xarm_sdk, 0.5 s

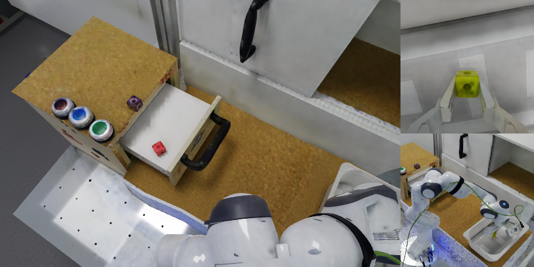R 324 -389 33, 5 12 -99, 98 -19 2, 33. Camera 6 -1 954, 37 23 -90, 52 -86 0
arm.set_servo_cartesian([324.4, -389.0, 33.4, 178.7, -7.2, 79.2])
arm.set_gripper_position(355)

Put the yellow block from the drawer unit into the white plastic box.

arm.set_servo_cartesian([323.0, -392.3, 15.7, 180.0, -6.3, 79.3])
arm.set_gripper_position(0)
